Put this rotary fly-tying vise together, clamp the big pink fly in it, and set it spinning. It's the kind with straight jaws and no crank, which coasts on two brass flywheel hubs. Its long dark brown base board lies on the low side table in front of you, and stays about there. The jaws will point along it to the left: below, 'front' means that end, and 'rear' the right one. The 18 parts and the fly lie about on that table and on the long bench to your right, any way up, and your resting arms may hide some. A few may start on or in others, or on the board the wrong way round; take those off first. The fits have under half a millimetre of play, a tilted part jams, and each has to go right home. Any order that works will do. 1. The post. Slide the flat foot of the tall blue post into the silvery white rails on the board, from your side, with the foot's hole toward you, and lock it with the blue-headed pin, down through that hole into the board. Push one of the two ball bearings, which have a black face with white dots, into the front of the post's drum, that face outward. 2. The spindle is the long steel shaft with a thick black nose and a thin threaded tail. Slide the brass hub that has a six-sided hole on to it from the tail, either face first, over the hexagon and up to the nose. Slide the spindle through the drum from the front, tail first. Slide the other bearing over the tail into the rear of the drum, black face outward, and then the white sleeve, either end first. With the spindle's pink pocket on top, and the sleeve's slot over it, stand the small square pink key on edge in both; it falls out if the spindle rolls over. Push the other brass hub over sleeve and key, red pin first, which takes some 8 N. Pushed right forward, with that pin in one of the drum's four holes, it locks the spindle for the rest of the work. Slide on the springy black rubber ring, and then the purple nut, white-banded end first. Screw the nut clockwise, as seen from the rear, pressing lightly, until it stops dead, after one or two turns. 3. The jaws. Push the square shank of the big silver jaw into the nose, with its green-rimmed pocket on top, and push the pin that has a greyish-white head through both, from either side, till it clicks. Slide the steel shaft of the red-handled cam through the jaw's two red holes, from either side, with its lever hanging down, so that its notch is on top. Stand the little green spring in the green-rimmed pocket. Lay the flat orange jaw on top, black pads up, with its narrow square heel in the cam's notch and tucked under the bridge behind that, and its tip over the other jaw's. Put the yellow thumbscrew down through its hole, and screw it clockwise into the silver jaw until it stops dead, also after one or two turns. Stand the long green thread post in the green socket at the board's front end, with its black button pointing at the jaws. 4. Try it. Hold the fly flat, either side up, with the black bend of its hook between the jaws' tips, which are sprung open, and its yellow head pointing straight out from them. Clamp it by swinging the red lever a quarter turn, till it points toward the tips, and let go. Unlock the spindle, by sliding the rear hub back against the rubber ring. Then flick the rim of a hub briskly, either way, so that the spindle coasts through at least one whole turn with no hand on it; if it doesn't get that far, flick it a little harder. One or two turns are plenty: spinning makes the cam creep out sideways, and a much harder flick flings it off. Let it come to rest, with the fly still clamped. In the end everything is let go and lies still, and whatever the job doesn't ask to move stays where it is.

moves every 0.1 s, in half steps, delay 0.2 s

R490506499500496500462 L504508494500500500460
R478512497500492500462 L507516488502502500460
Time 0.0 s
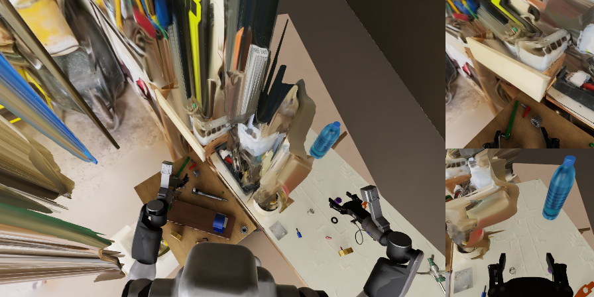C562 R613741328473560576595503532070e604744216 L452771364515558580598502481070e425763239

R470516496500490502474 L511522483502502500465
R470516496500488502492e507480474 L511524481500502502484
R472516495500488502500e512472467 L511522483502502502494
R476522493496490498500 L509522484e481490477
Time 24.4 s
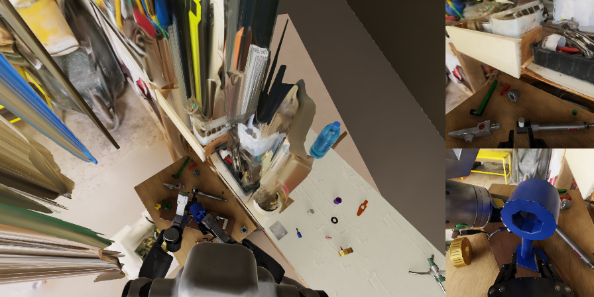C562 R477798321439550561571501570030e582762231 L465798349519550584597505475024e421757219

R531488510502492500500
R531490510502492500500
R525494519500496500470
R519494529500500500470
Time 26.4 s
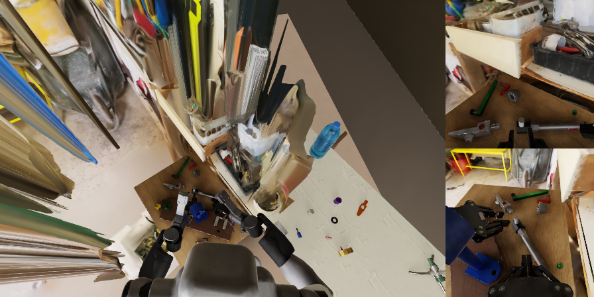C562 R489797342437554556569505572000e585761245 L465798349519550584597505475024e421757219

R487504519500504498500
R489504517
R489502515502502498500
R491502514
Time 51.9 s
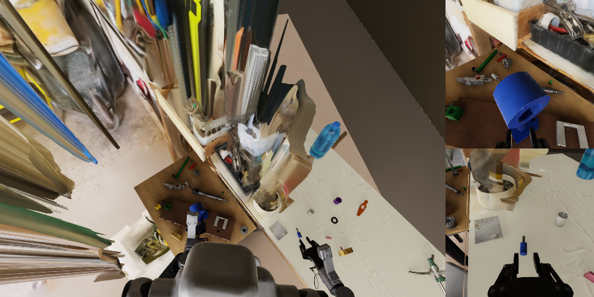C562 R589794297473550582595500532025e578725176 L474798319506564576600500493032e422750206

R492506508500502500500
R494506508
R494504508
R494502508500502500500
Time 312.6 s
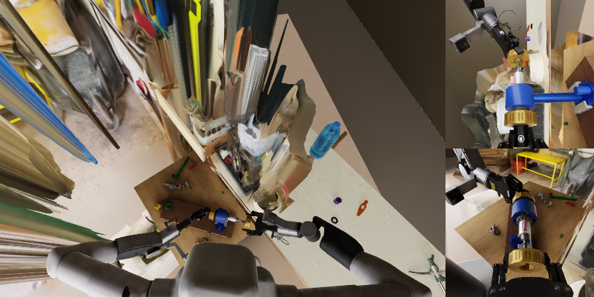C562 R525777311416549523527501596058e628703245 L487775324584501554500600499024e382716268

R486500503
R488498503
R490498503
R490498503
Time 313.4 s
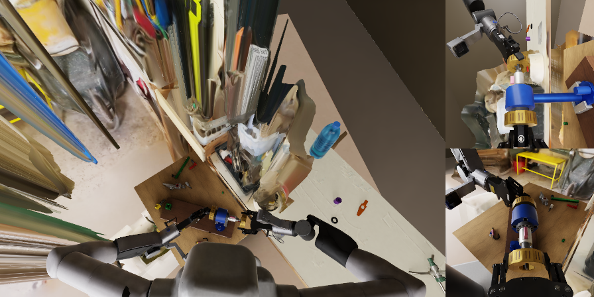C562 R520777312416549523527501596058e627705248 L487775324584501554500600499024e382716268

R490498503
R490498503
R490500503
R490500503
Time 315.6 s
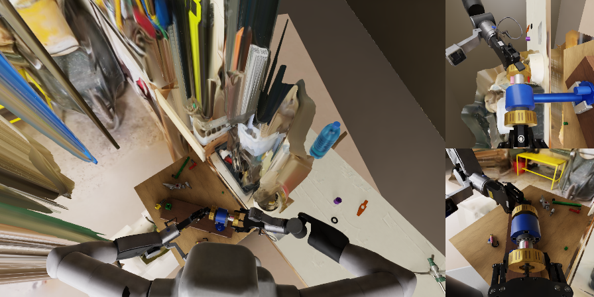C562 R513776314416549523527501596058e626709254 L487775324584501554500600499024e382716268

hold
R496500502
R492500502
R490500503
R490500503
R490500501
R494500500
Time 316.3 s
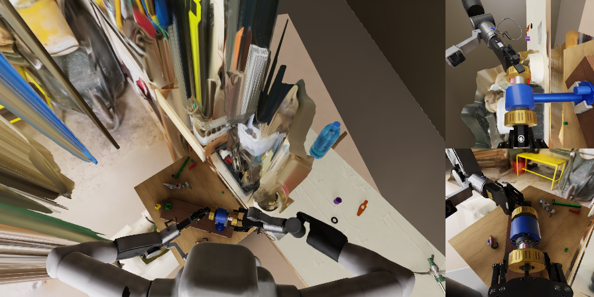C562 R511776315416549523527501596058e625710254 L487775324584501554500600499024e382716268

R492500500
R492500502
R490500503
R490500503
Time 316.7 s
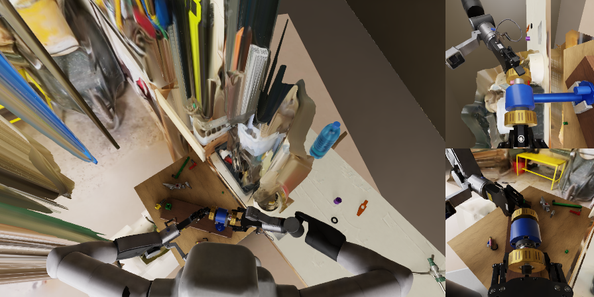C562 R510776315416549523527501596058e625711256 L487775324584501554500600499024e382716268

R490500501
R492500500
R496502500
hold
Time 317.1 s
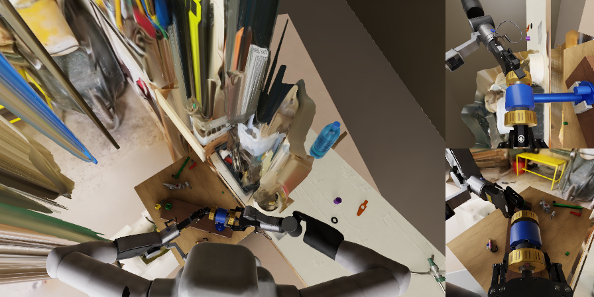C562 R508776316416549523527501596058e624711257 L487775324584501554500600499024e382716268

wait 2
R496500500
R492500500
R492500502
R494500502
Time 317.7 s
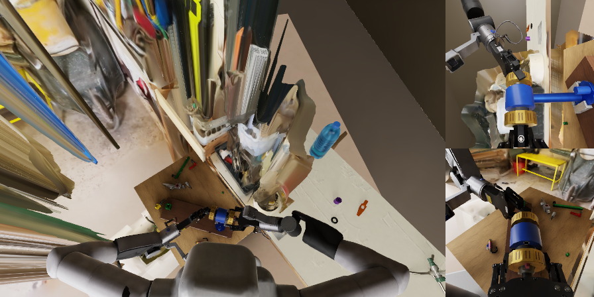C562 R508776316416549523527501596058e624712257 L487775324584501554500600499024e382716268

hold
hold
hold
hold
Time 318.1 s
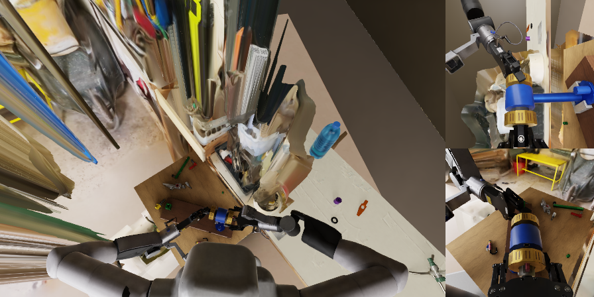C562 R507776316416549523527501596058e624712258 L487775324584501554500600499024e382716268

R498500500500498500514
R500500500500498500514
R500500500500500500512
R504504500
R504504500
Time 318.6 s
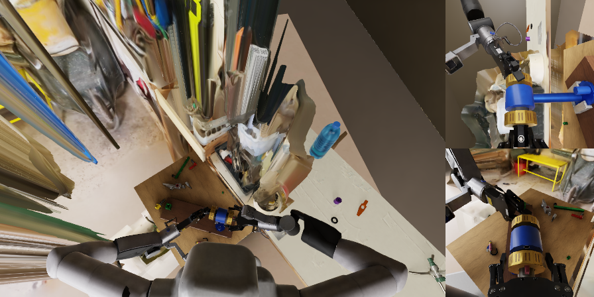C562 R506776316415548522526501597069e623712258 L487775324584501554500600499024e382716268

R502504500
R502504498
R504504498
R504504498
R504504498
R504504498
R504504498
R502504498
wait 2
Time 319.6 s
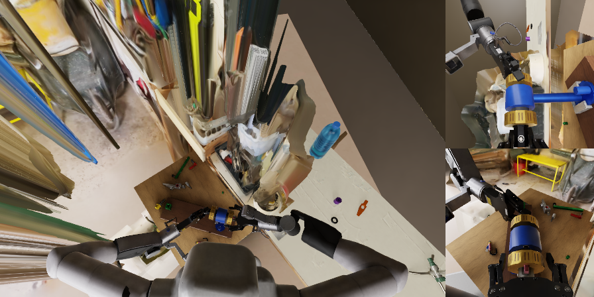C562 R507776316415548523526501597070e624712258 L487775324584501554500600499024e382716268

R510496496
R522492493
R528488495
R526484497
R524484499
R526490501504498496500
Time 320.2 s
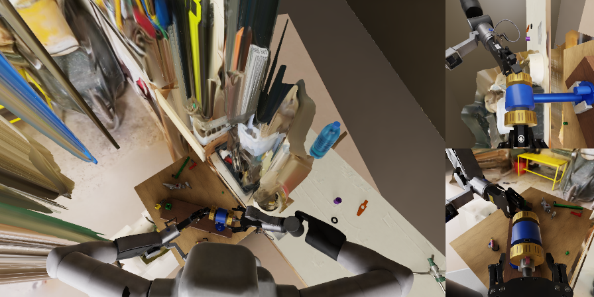C562 R510774315416549522526501597070e625710255 L487775324584501554500600499024e382716268

R530496502504498494500
R530496502504498496500
R532496502504498496500
R532498504504498494500
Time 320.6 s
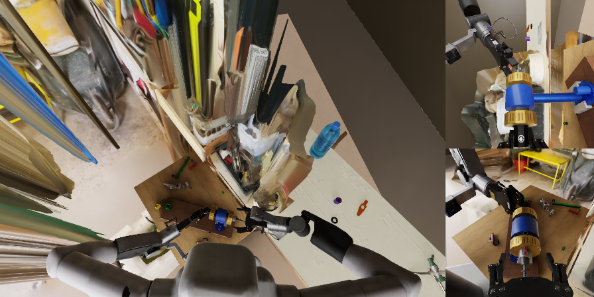C562 R515773314416550521524500597070e626706251 L487775324584501554500600499024e382716268

R532498504504498494500
R528498505504498496500
R530500506504498496500
R532502506504498494500
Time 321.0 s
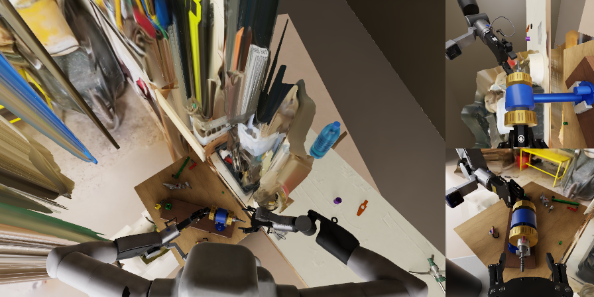C562 R521772314418553520522497597070e627704248 L487775324584501554500600499024e382716268

R532504506506498492500
R532502506506496494500
R532502504504496494500
R532504506504498492500
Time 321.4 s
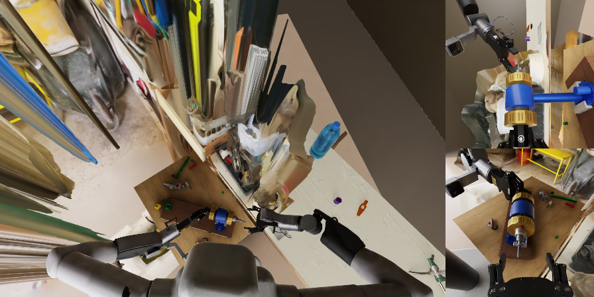C562 R527773314419556520519494598070e628701245 L487775324584501554500600499024e382716268

R532502506506498494500
R526502507506498496500
R528502507504498494500
R530502504504496492500
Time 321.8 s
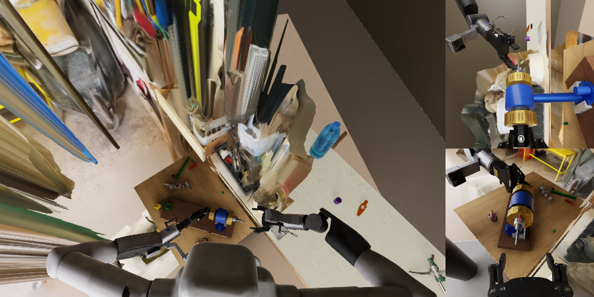C562 R533774314421558519517490598070e628700243 L487775324584501554500600499024e382716268

R532502506504496492500
R532502506504498494500
R532502506504498494500
R532504504504496492500
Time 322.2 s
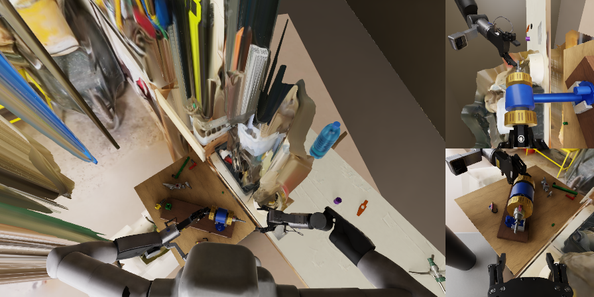C562 R538774314423562518513488598070e628699241 L487775324584501554500600499024e382716268

R532502506504496492500
R526500507504498496500
R528502507504498494500
R530504504504498492500
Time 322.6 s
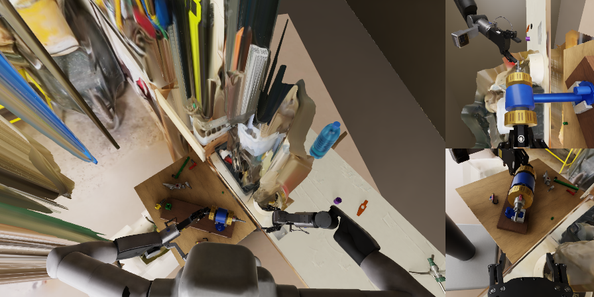C562 R544775315426565517510485598070e628697240 L487775324584501554500600499024e382716268

R532502506504498492500
R532502504502498494500
R532502506504498494500
R532502506504498492500
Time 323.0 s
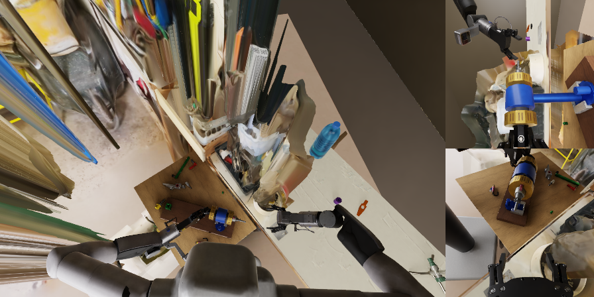C562 R550776315429568516507483598070e629696238 L487775324584501554500600499024e382716268

R532502504504496492500
R528502505502498494500
R528502507502498494472
R530502504502498492472
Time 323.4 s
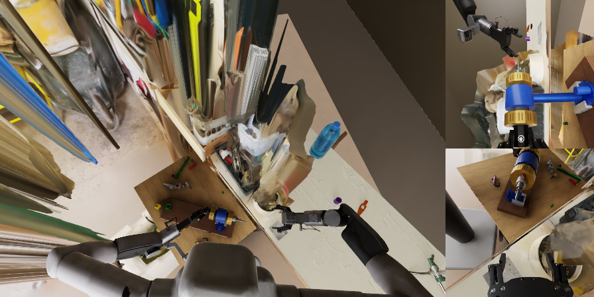C562 R556777315432571516503481598070e629696237 L487775324584501554500600499024e382716268

R532502506502498492482
R532502506502498492500
R532502506504498492500
R530502504504498492500
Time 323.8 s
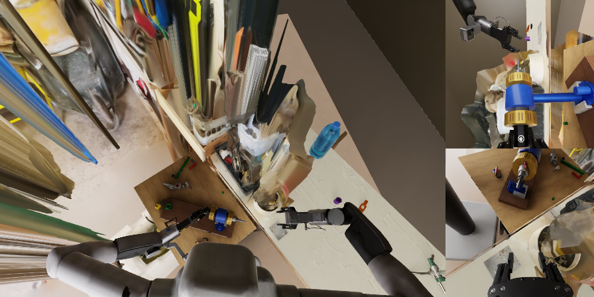C562 R561778315435575515500481598043e628695236 L487775324584501554500600499024e382716268

R532502504502498492500
R526500505502498492500
R528500505502498492500
R530502504502498492500
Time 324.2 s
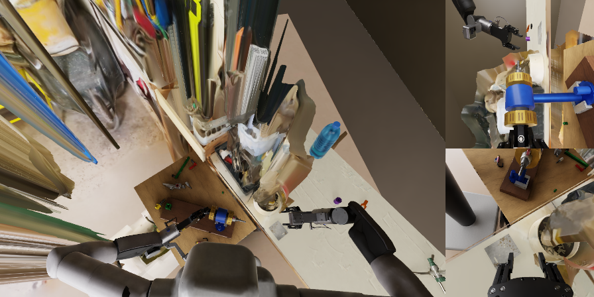C562 R567778316439578514497480598043e628695235 L487775324584501554500600499024e382716268

R532502506502498492500
R530502504500498492500
R532502504500498492500
R532502506502498492500
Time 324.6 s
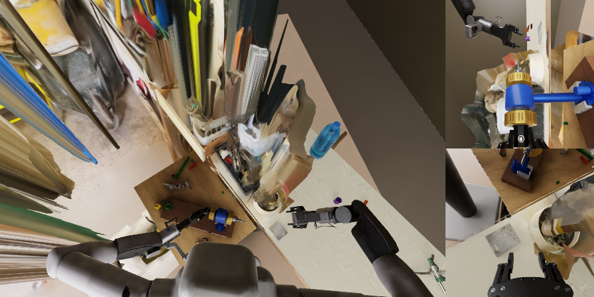C562 R573779316444581513494480598043e628694235 L487775324584501554500600499024e382716268

R530502506502498492500
R526502505502500492500
R526500505502500492500
R530500502500498492500
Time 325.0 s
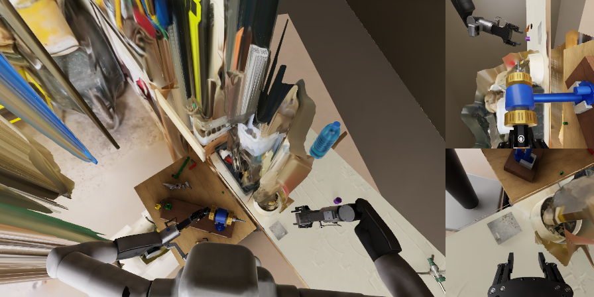C562 R579780316448585513492480598043e628694235 L487775324584501554500600499024e382716268

R532502504500498492500
R532502506499500490500
R530502504499498490500
R528502507502498492500
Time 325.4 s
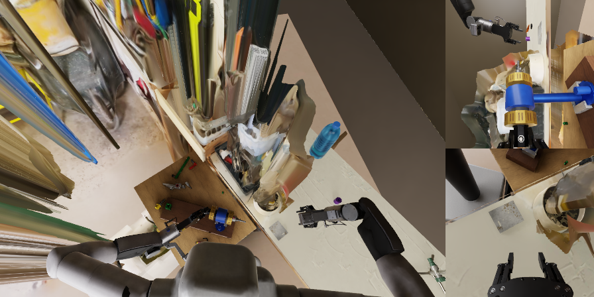C562 R585781316453588511489482598043e628694235 L487775324584501554500600499024e382716268

R528502507502498492500
R524502505500500494500
R524500505500500494500
R528502505500498492500
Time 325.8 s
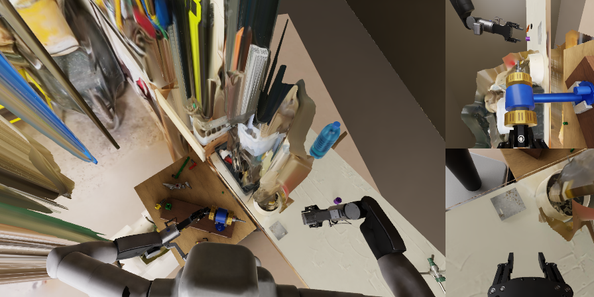C562 R590781317459590511487483598043e628694235 L487775324584501554500600499024e382716268

R530502504499498490500
R528502505497500490500
R528502507498500492500
R528502507500498492500
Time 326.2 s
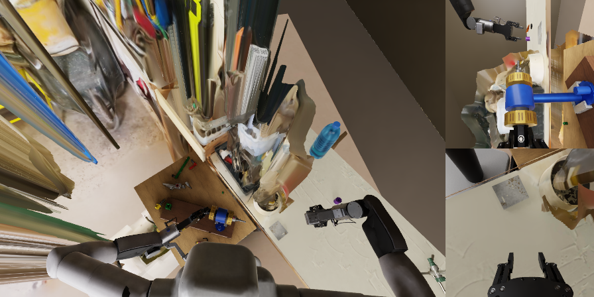C562 R596782317464593509485485598043e628694235 L487775324584501554500600499024e382716268

R530502504500498492500
R524500505500500492500
R524500505500500492500
R526502505498500492500
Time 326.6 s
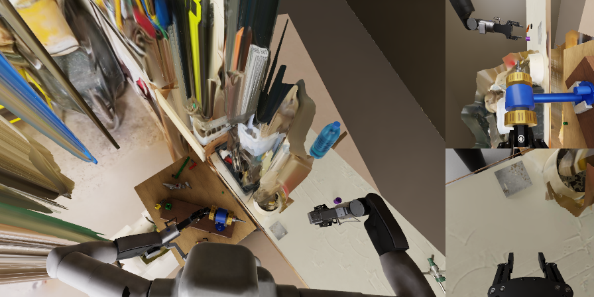C562 R602783317470595508484487598043e628695236 L487775324584501554500600499024e382716268

R528502505498500492500
R528502507500500492500
R530502506499500490500
R528502505497500490500
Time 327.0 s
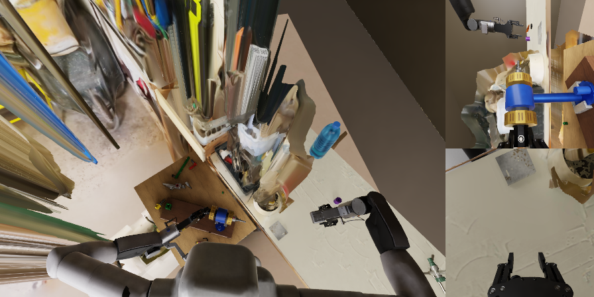C562 R608783317475597506483490598043e629695237 L487775324584501554500600499024e382716268

R528502505498500492500
R524502505498500494500
R524502505498500492500
R526502507499500490500
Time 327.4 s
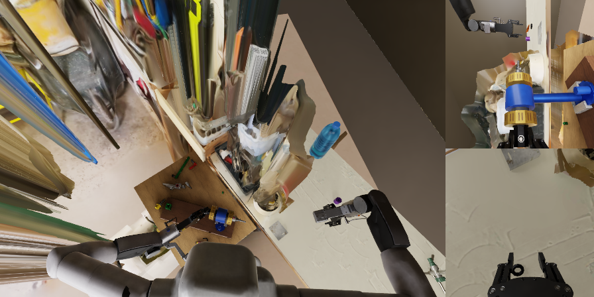C562 R614784317482598504483493598043e629696238 L487775324584501554500600499024e382716268

R528502507500500492500
R528502505498500492500
R524502505498500492500
R520500505498500494500
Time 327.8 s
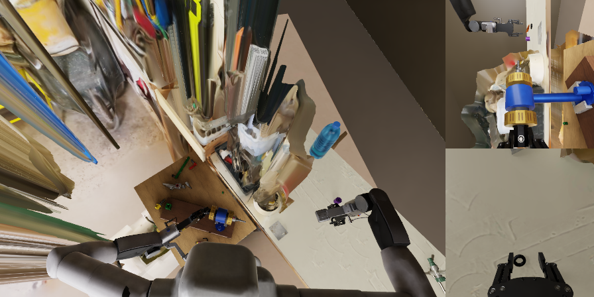C562 R619785318488599503482495598043e629696239 L487775324584501554500600499024e382716268

R520500505498500494500
R518500505500500494500
R516500505500500494500
R516500503
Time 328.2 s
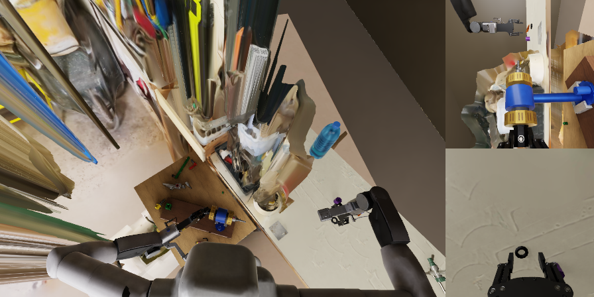C562 R624785318492600501482498598043e628697241 L487775324584501554500600499024e382716268

R510504503500500496500
R508508504
R504510504
R506510500
